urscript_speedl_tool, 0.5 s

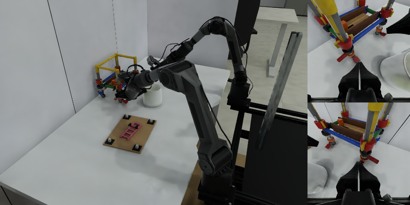R -54 593 1126, -81 58 -11, -13 0 99, 0. L -120 591 951, -25 73 64, 93 0 36, 0. Camera 643, 0 55 84, 100 0 0

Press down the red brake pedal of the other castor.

speedl(in_tool([0.000, 0.000, 0.000, 0.00, 0.00, 0.00]), a=5) # right
rq_move(255) # right
speedl(in_tool([0.003, -0.002, -0.005, 0.00, 0.01, 0.00]), a=5) # left
rq_move(255) # left
